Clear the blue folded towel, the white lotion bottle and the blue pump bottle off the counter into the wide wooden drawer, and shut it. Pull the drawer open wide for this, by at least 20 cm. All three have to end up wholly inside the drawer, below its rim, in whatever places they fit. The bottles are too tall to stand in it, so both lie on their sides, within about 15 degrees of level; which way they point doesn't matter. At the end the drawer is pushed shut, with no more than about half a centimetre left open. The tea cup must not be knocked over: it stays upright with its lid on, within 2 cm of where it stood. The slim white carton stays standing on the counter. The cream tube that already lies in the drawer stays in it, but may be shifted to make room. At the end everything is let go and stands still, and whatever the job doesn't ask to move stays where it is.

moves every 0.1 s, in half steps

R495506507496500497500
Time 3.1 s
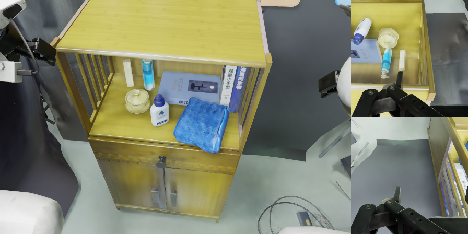C549 R593608358506588547400502509088e562561211 L414601378506586551401501511088e411563226

R489512516493498495500
R468530526486494487500
R450544537479488482500
R456536536483490484500
R451538539483490482500
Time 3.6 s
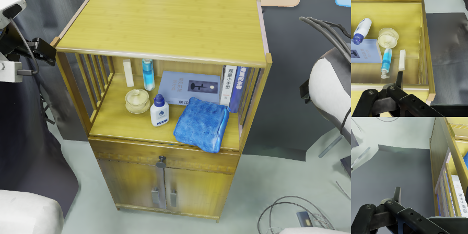C549 R586614361510591540400509503088e562557216 L414601378506586551401501511088e411563226

R449538543483488480500
R440542547482486478500
R453528540487490483500
R451532541487490483500
R447536541487488481500
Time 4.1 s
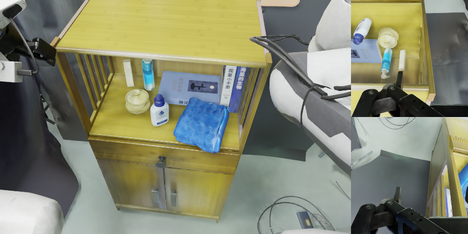C549 R576622365517593531402520493088e562549225 L414601378506586551401501511088e411563226

R437544543488486479500
R450532537491490484500
R448536539491490482500
R447540541492488480500
R437550543492484476500
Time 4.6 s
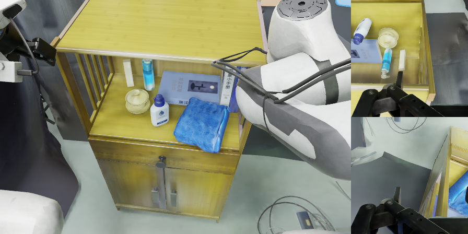C549 R566631369526593527407531483088e561544235 L414601378506586551401501511088e411563226

R450538537493488482500
R446542534495488483500
R444544534496488481500
R436552536496486479500
R451538531497490483500
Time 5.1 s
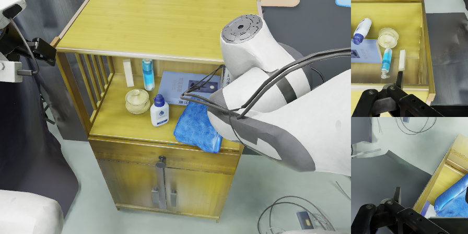C549 R555640372535590526414542472088e559540246 L414601378506586551401501511088e411563226

R451542533499488485500
R448544535499486484500
R438554537498482481500
R428560535498480481500
R424564536497478483500
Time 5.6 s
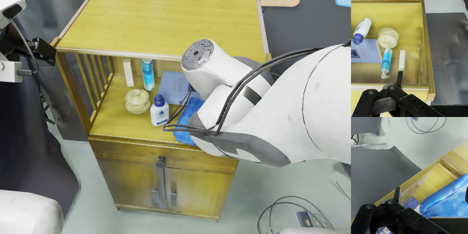C549 R545650374544585529424552461088e556537258 L414601378506586551401501511088e411563226

R424564536499478485500
R423566538498474487500
R421568539500472490500
R424564536499474494500
R421564537501472496500
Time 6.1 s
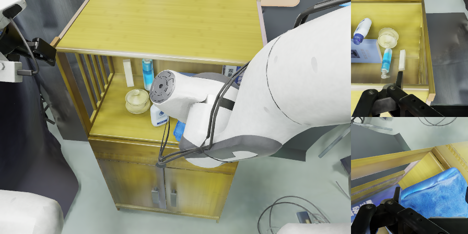C549 R532661377546580538439560448088e556536276 L414601378506586551401501511088e411563226

R419564537500468498500
R432552534500474498500
R434554536502470500500
R435552540504468501500
R444542536504474503500
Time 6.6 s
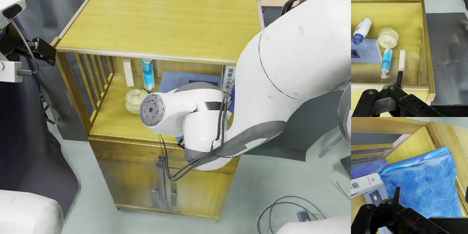C549 R521671382539578548453562437088e560539293 L414601378506586551401501511088e411563226

R443542532504474503500
R445536530504474503500
R449530529506476503500
R458526524504482503500
R465522522504484503500
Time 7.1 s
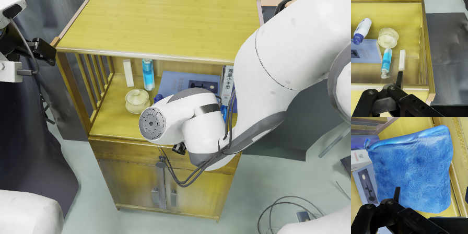C549 R514677385531578555464563431088e562542303 L414601378506586551401501511088e411563226

R469518520504486503500
R474516519504488503500
R474514517504490503500
R476512518504490503500
R477512516504490503500
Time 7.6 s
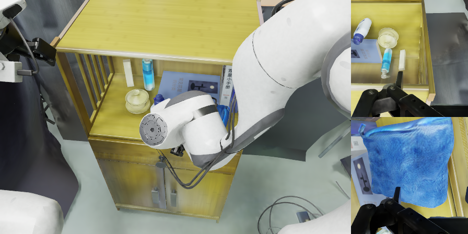C549 R511680387526577558470564429088e562544308 L414601378506586551401501511088e411563226

R479514512504488503500
R484510511504492503500
R486506509502496502500
R488502510
R489500512
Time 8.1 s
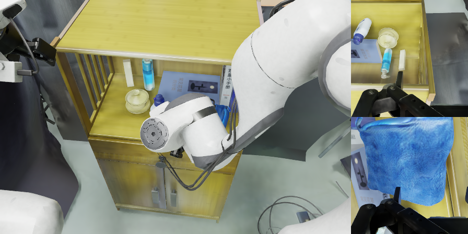C549 R509682387525577559473564428088e562545310 L414601378506586551401501511088e411563226

R491498513
R492498511
R492500509
R493500505
R495502503
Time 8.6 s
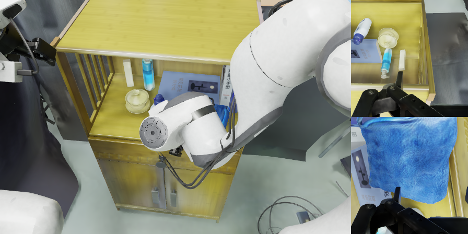C549 R508682388524577560472564429088e562545310 L414601378506586551401501511088e411563226

hold
hold
hold
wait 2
R495510505500500502500
R489520512499500504500
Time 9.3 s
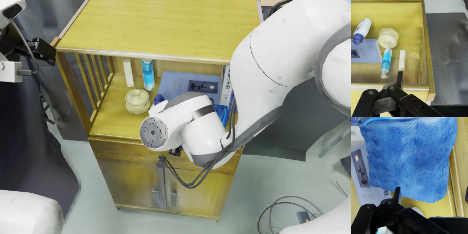C549 R508682389523577560472564429088e562546312 L414601378506586551401501511088e411563226

R497540528
R506558542502500502500
R515568550 L507506505498500498482
R521572551 L515514509497498495482
R521558537499502496500 L532538514494498491485
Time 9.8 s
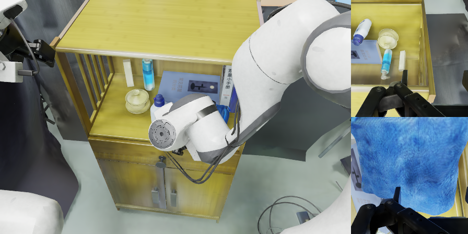C549 R510692396521577560471564429088e564552320 L415603379506586550401501511072e411562227

R519542526 L549558518489498486494
R511522514 L548552516491498486500
R504506509 L554558517491500486500
R503498507 L558562517489500486500
R503496505 L562570516487500483500
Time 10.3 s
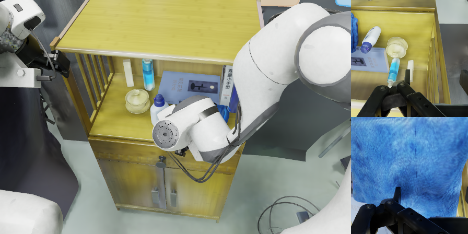C549 R512696398522577560472563428088e565555325 L422614380513589543401509511069e409556233

R503496505 L566576517485500483500
R504496503 L566580517485500483500
R504498503 L566580517485500483500
R502498500500502498460 L564582517485500483500
R502500500498500500460 L564582515485500481500
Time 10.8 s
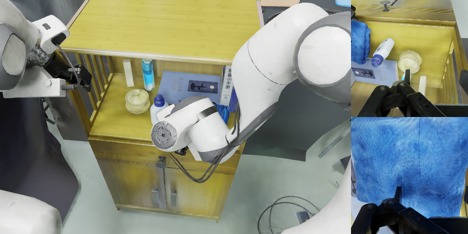C549 R512695398523576561472565429081e564555325 L432629382521592534402518511069e406549244

R500500498498500500460 L565582513485500481500
R501502496498500500460 L563582510485500481500
R505506493496500499460 L562582508487500483500
R508508491496500499460 L560584508487500483500
R508508491496500501460 L544558507491502486500
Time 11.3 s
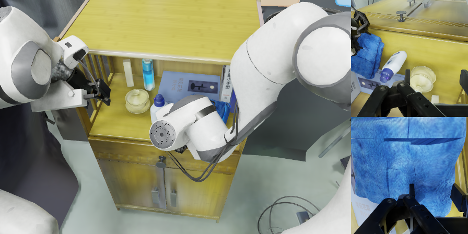C549 R511695399523575562473566430053e564555325 L443644383530592525405529508069e403542259

R508508491496500501460 L542560504491502486500
R508508491496500501460 L544562503491500484500
R508508491 L553572502489500482500
R506506491 L553582500489500484500
R506506491 L551588500488500487500
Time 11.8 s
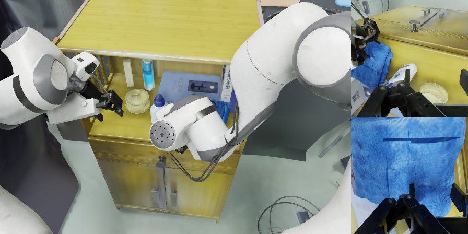C549 R512695399523575562473566430052e564555325 L451657382540590517408540505069e403538274

R506506491 L549590499490500490500
R506498489 L546590503491500494500
R506492489 L544588507494500497500
R507484487496502499490 L542586512496498501500
R511476486498496500490 L542586516
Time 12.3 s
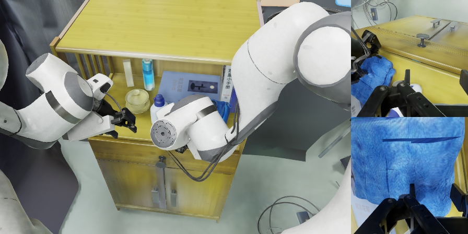C549 R512695399523576561472565429052e564555325 L460674379545588512411545501069e410536293

R514468482500490500490 L541588518498498508500
R518460481502484498490 L539588520500498510500
R524458482507476497490 L536590523502498513500
R525456485511468498490 L538592526501498515500
R527454485513466496490 L542594527501498515500
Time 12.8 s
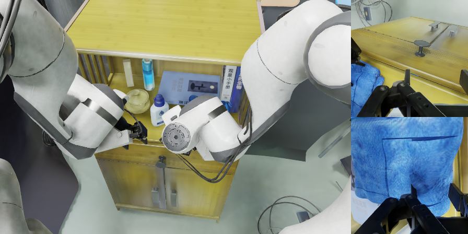C549 R515694396515576563480564426046e566552321 L467689379541590512409541498069e432539307

R529454487515466499460 L549594522502498513500
R527454489515468499460 L551590518502496511500
R527458489513472498464 L548580516502498509500
R520462492511480498470 L538562514503498507500e574544537
R515464495511484498471 L535548511e553536529
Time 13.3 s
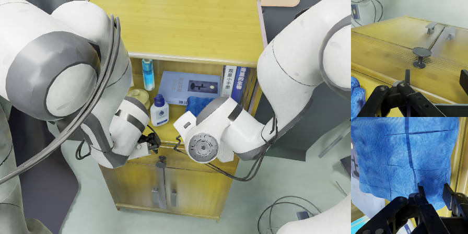C549 R519692394504574567493567426030e569548316 L475704380535593512407536495069e452547315

R511464498511486498471 L529536510502498502500
R508466500510486500471 L522528511
R508466500508488500490 L520522510
R508468502508490500490 L517518507
R506468503508492500490 L515512507
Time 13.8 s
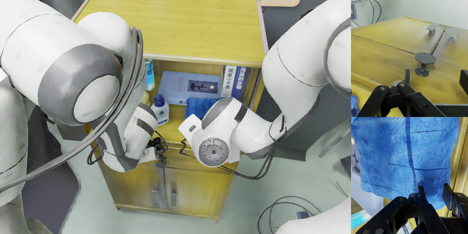C549 R521691393500573568499568427030e570547315 L478709380534593512406534494069e458551318

R505470505508494500490 L514510503
R505472505508494500490 L516510499500500500500
R507472507506492499490 L517510497
R505472507506494499490 L517508497
R505472507506496499490 L514504501
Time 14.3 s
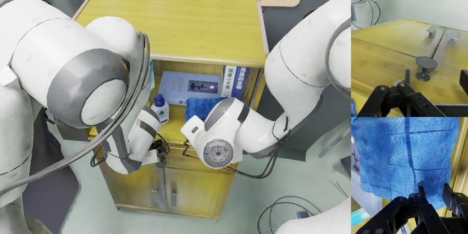C549 R522692392499573569501569427030e570547314 L479711379533594512406534495069e460553318

R500470508506496499490 L512500502
R500470508506496499490 L510498502
R500470508506496499490 L510498502
R500470508508496500490 L510498502
R500472508506498499490 L508498502
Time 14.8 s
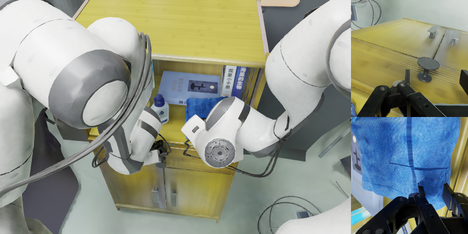C549 R522690392498572569502569428030e570546313 L480711379533593512406534494069e460553318

R499476506 L504498503
R499482506
R499490506
R499496506
R497502504
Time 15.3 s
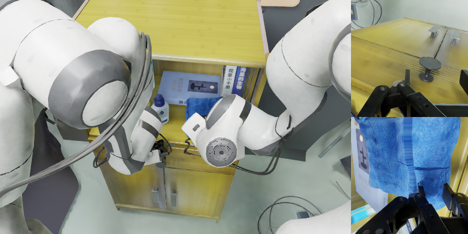C549 R522687393498571570503570429030e569545310 L481711379534593512406534494069e460553318

R499504504
R499504504
R499504504
R497504504
R499504504
R497504504
R498504502
R498504502
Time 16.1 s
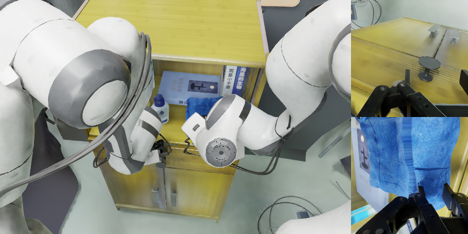C549 R522687393498571571503571429030e569545310 L480711379533593512406534494069e460553318

R498506502
R498506500
R498506500
hold
hold
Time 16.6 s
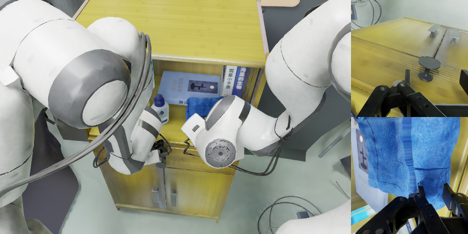C549 R522688393498571571502571429030e569545311 L480711379533593512406534494069e460553319

hold
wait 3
L501508506
L502518513502502502500
L511542516
L519564516
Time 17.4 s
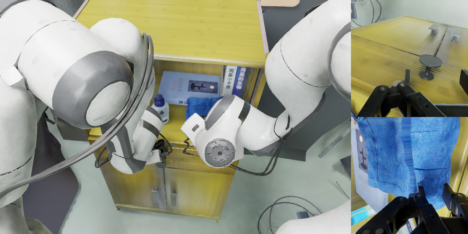C549 R522688393498571571502571429030e569545311 L481713381533593514406534495069e462555319

L526580513500500500500
L529588510
L522576504
L516562501496500499500
L510540502
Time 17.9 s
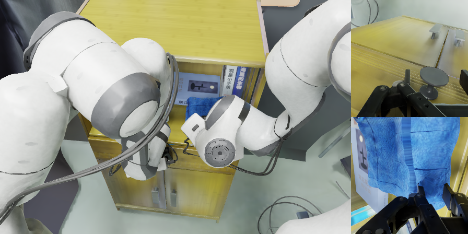C549 R522688393498571571502571429030e569545311 L485724381532594513406533494069e470564323

L508522502
L506512503
L506506501
L506506499498500498460
L504506499496500497460
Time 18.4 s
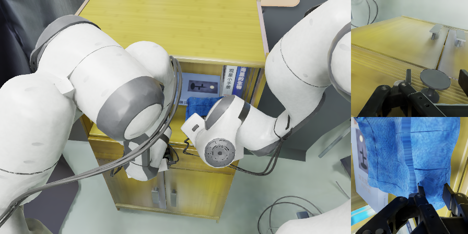C549 R522688393498571571502571429030e569545311 L485725381532594513406533494062e471565324

L502506498498500498460
L500504500498500498460
L498502502498500500460
L500500502500500500460
L500500502500500500460
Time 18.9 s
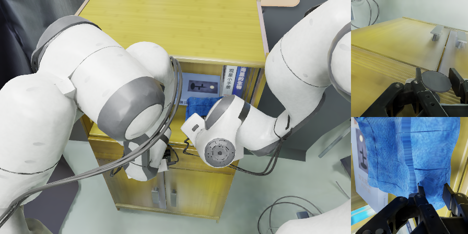C549 R522688393498571571502571429030e569545311 L486726381533593513406534494042e471565324

L500500502500500500460
L500494492500502498490
L500488482
L495486452501504496490
L493484423
L493484423
L491484400
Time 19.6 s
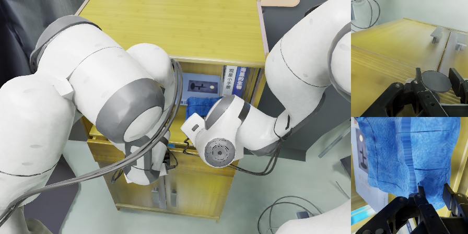C549 R522688393498571571502571429030e569545311 L485726377534593514407535494042e472565322

L489484388498506498490
L490484384498506498490
L488484375496506497490
L489484369496506497490
L488484375496506497490
